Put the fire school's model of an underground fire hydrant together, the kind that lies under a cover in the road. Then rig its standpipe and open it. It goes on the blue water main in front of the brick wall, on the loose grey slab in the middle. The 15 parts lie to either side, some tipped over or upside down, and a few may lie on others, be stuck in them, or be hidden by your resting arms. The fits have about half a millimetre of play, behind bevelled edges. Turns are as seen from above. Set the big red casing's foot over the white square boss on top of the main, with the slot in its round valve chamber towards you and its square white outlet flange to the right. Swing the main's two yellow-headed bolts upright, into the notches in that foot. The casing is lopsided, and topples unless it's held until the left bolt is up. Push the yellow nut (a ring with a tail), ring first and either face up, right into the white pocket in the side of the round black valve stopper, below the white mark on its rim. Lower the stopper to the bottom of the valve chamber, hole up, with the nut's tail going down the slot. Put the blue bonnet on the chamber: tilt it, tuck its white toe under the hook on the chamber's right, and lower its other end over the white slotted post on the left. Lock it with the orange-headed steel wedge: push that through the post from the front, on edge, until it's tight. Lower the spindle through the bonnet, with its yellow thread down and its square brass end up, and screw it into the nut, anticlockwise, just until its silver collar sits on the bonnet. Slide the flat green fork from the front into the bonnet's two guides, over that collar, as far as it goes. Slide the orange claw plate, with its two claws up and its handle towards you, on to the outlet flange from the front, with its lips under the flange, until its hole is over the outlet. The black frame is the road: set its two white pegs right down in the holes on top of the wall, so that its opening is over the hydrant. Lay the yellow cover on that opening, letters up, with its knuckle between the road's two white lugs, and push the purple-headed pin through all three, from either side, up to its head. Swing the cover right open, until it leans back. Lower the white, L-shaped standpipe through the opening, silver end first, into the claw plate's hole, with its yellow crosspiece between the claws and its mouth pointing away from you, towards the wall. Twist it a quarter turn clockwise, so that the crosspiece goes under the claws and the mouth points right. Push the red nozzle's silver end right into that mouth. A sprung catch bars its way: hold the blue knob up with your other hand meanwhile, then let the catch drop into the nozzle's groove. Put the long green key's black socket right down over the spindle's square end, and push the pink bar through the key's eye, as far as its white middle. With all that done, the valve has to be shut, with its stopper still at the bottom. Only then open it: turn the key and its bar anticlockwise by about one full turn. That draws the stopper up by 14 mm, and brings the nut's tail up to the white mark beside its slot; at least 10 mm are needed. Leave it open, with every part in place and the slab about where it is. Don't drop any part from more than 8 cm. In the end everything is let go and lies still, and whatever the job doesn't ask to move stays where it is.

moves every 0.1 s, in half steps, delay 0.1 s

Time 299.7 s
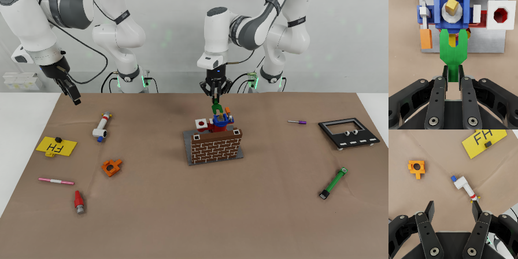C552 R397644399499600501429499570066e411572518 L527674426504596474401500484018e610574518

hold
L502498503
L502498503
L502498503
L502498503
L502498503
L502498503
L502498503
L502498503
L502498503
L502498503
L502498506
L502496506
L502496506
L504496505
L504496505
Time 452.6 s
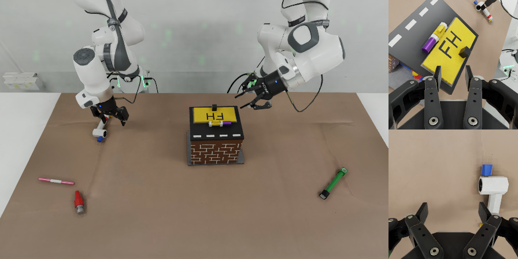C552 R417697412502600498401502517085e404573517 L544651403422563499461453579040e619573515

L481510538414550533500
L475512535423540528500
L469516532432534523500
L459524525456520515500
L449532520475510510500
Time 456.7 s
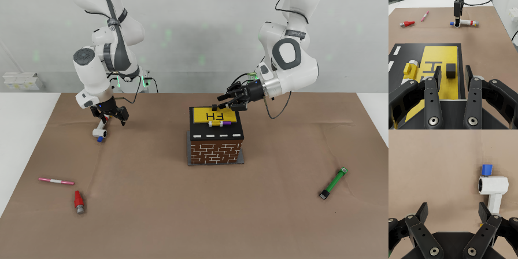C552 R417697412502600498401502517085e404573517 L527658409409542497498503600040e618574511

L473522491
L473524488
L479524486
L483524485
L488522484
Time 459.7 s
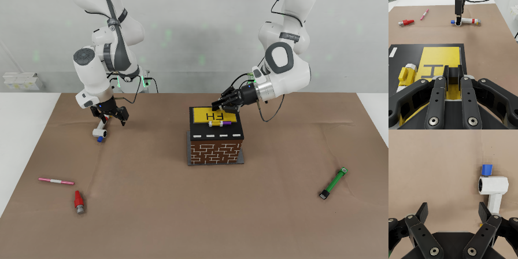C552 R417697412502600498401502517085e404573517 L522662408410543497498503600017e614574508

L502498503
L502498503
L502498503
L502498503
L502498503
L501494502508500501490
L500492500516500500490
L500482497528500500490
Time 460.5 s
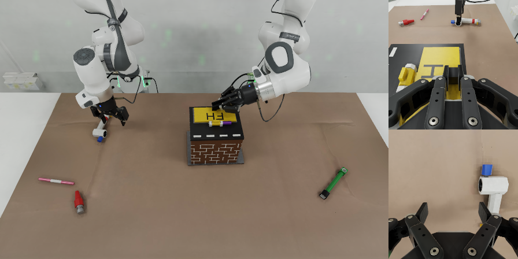C552 R417697412502600498401502517085e404573517 L522662408410543497497502600017e615574508

L502476496541502501490
L504470492552504502490
L503470488558506502490
L501472479562508502490
L497478474565508502490
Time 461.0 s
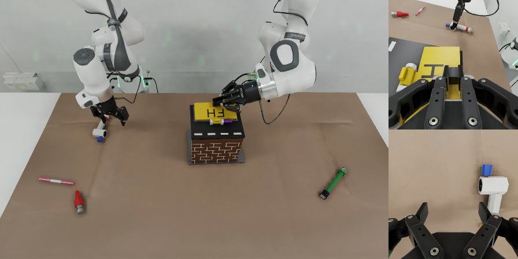C552 R417697412502600498401502517085e404573517 L523655408409542505494476597017e614574506

L496482470565510502490
L495486465565510502490
L496488462567510501490
L495490461567510501490
L495492458567510501490
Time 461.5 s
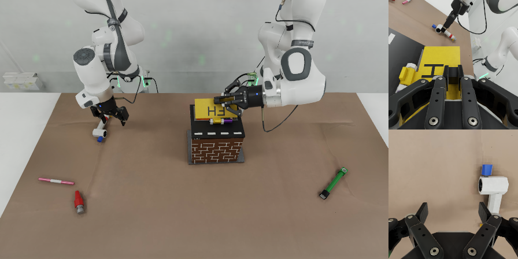C552 R417697412502600498401502517085e404573517 L523649404408534520496441580017e610577496

L495494455567510501490
L494498454568508502490
L494500451571508505490
L496502450572506507490
L496504447572506507490
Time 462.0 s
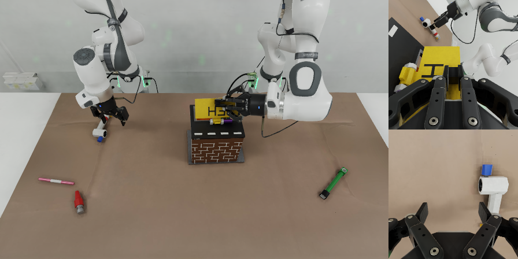C552 R417697412502600498401502517085e404573517 L523646398408523532497415552017e604582484

L496508447572506507490
L496512447572506507490
L496516447570506508490
L496518447570506508490
L497520451566506509490
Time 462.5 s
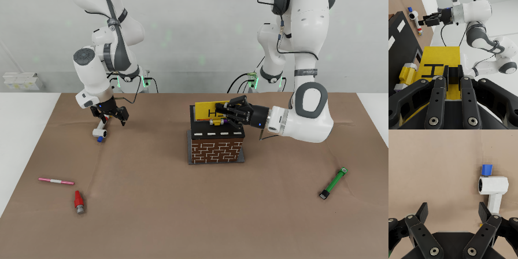C552 R417697412502600498401502517085e404573517 L523645390408508538498401514017e601589472

L497522454560506508490
L497522461549506510490
L497522467540506509490
L496520475529506508490
L497518480519506508490
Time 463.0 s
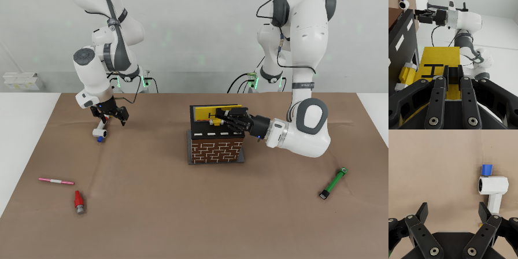C552 R417697412502600498401502517085e404573517 L523645385408496538499401486017e600595464

L498518484515504509490
L498518484512504508490
L498518484512504508490
L498518484512504508490
L499518486511504507490
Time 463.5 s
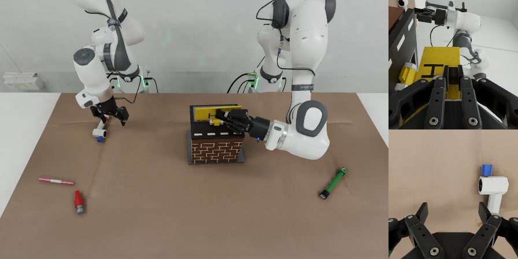C552 R417697412502600498401502517085e404573517 L523646385408494539499401483017e600597463

L497518487508502507490
L496516488
L494516492
L495514494
L496514495
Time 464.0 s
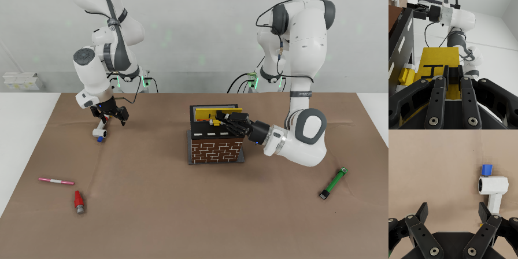C552 R417697412502600498401502517085e404573517 L523646383410488541503403478017e600600459

L496514495
L496514495
L500510497502498499490
L505506496507500499490
L506508495510500500490
L508508494510500500490
L509508495510500500490
L509508495507500499490
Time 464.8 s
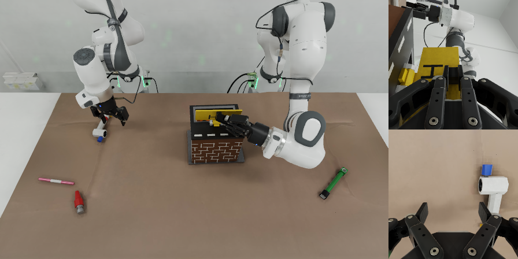C552 R417697412502600498401502517085e404573517 L523647383410486540504404473017e600602458

L506512498507500499490
L504516499
L503520500502498499490
L500522503
L501526504499498498490
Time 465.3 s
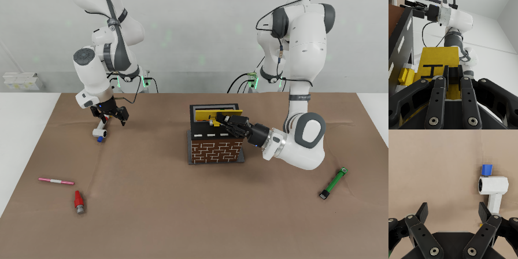C552 R417697412502600498401502517085e404573517 L523647382410484541504404471017e600603457

L502528503
L502530506496498498490
L502532506
L502532506
L502532506
L502532506
L502532506
L502532506
L502532506
L502532506
L502532506
L505532506494498499490
L507532509492498499490
L509532511490498500490
L510534510490498500490
L509534511490498500490
L510536513489498499490
L507536509490496497490
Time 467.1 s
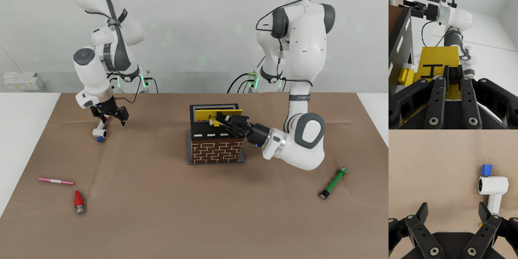C552 R417697412502600498401502517085e404573517 L524646383410484541505404474017e600603457

L506536508495496497490
L505534506496496495490
L504534505496496495490
L504534505496496495490
L504534505496496495490
L504534505496496495490
L504534505496496495490
L504534505496496495490
L504534505496496495490
L504534505496496495490
L504534505496496495490
L502516503499498498490
L501500502502500499490
L501500502502500499521
L501500502502500499521
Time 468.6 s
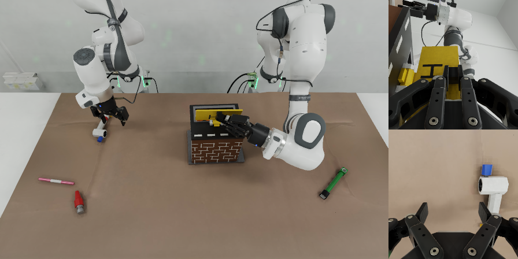C552 R417697412501600498401502517085e404573517 L524646383410483541506404474017e600603457

L501502502502500499521
L504506499500498497512
L510510497
L510512497
L509512498
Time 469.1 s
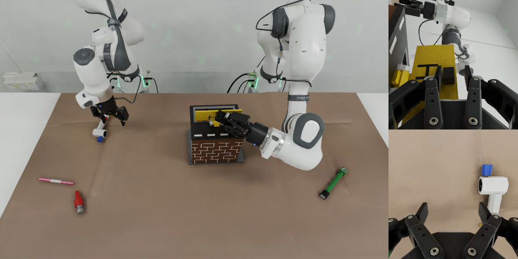C552 R417697412501600498401502517085e404573517 L523645383411482542507404474038e600603457

L507512499
L504512502
L502510503
L501510504
R478504507 L525514493
R454508516 L549518482
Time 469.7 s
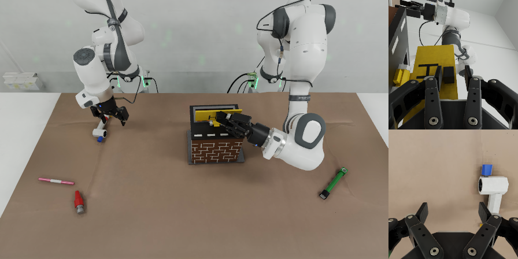C552 R417697412501600498401502517085e404573517 L524645382411482541507404474038e601603457

R426514526500500500474 L585506469496500495500
R408516532500498500474 L613494462492502496500
R410514535499496498475 L599464480459510497500
R420508535498496497491 L574434500425516498500
R440504530496496495500 L536420520399522501522
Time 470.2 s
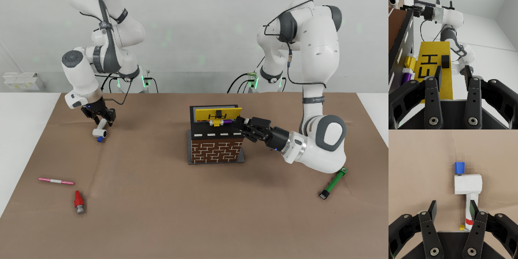C552 R402701416500600500402500520059e402573518 L539644376409486539507402481038e606604455

R453500524496494495500 L512414534387528503522
R472498517496494495500 L499418544385534507520
R487496510498494497500 L498426550385538509508
R498494507496494498500 L497434554387544513500
R501494504496494498500 L495440555390550513500
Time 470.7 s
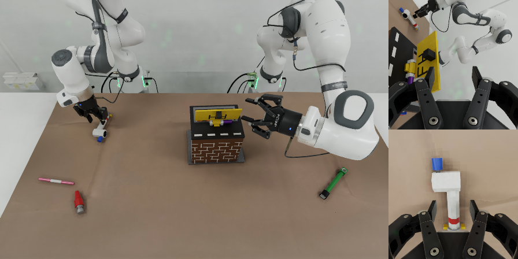C552 R394702419501600500402501520059e401573520 L542631380416514553513412545060e607600458

R501494504496494498500 L495444558394556515500
R502494506498494497500 L493446559397562515500
R501494504 L490448564401568517500
R501494504 L489450570404572517500
R500496503 L487452574416572516500
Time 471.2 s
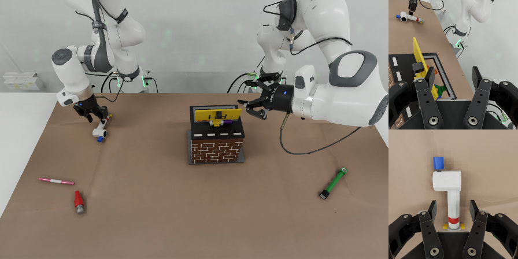C552 R395701420501600498402501518059e400573521 L540623389433544560543457580060e605596462

L488454578426570516500
L489458580445556511500
L491464581461542508500
L494472576477526503500
L497480574487516503500
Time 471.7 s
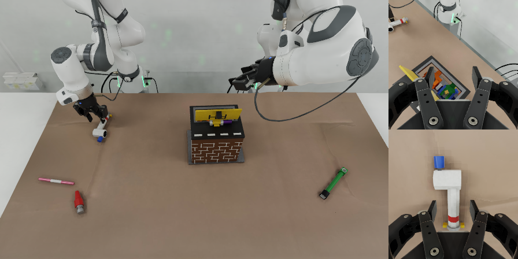C552 R395701420502600498401502517059e400573522 L536616400450563560571490570060e601592469

L501488556492510503500
L505494542494508502500
L508498529494506502500
L507500522494506502500
L506498521494506502500
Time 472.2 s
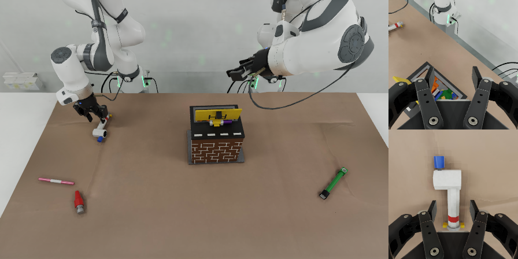C552 R395701420502600498401502517059e400573522 L535615405451563560573492568060e601588474

L506496521493506501500
L505494519493504501500
L502492516
L502496512
L501500504
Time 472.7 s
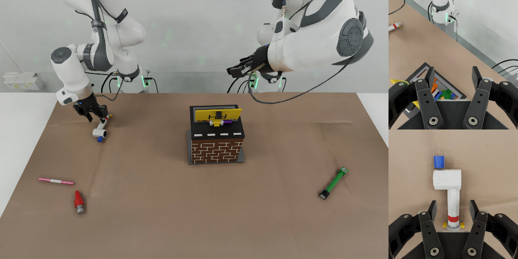C552 R395701420502600498401502517059e400573522 L536614408452565559575494566060e602586476

L500504497
L499506496
L498504494
L498502494
L498500494
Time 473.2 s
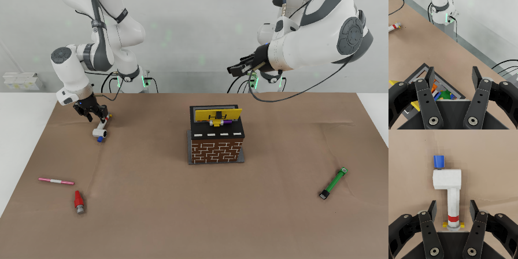C552 R395701420502600498401502517059e400573522 L536614409452565559575495566060e602585478

L498500494
L498500494
L498500494
R500498497 L498500494
R500498497 L498500494
L498500494
L499498496
L499498496
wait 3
L502498503
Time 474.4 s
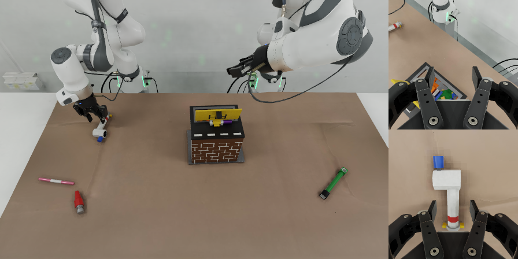C552 R394701420502600498401502517059e400573522 L536615408452565559575495566060e602586477

L502498503
L502498503
R503512500 L502498503
R502524503 L502498503
R504534505
R504542505
R505542503
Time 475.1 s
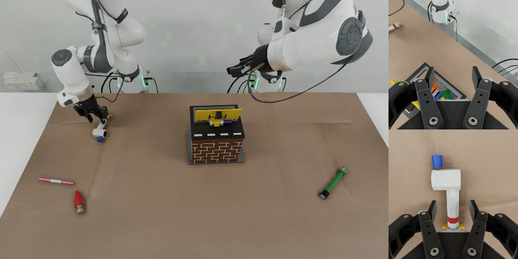C552 R394703420502600499402502518059e401573520 L536615408453565559575495566060e602586477

R505538503
R505534503
R505530503
R504528505
R505528506
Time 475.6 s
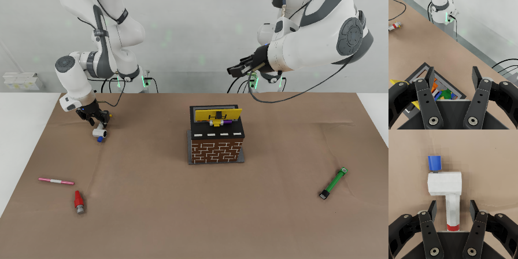C552 R394709420501600500402501518059e402573515 L536614408453565559575495566060e602586477

R505520506
R505514506
R507510505
R507506505
R507506505
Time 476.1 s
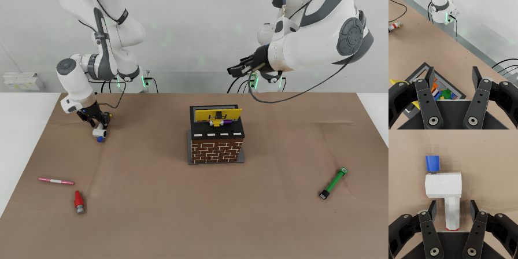C552 R394711420501600500402501518059e403573512 L536614408453565559575495566060e602586477

R505506506
R504502505497500500460
R504498502497500500460
R503496500497500500460
R503494500500500500460
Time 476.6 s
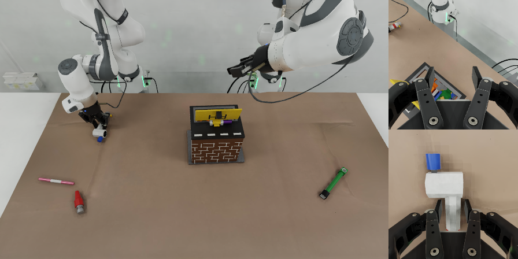C552 R395712421501600498402502517034e403573512 L536614408453565559575495566060e602586477

R501494502500500500474
R501494502500500500476
R501494502500500500476
R501494502500500500476
R501494502
R501496502
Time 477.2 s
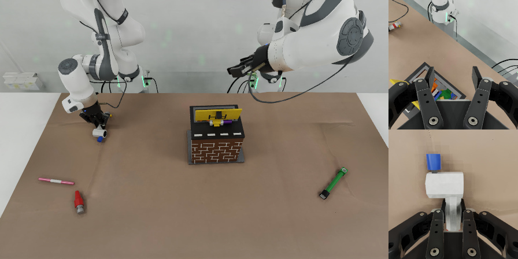C552 R395712420501600498402502517025e403573513 L536614408453565559575494566060e602586477

R502496503
R500498503
hold
hold
hold
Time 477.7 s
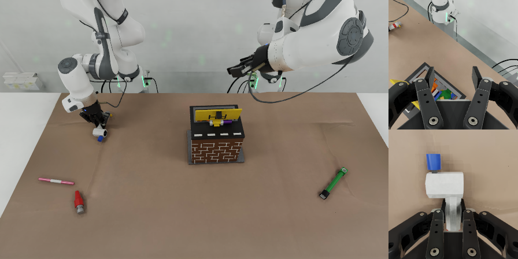C552 R395712421502600498402502517025e402573514 L536614408452565559575495566060e602586477

hold
R499474498 L500500500500500500496
R499448498
R509404498500498500490
R519370495500498500490
R557356498508484488490
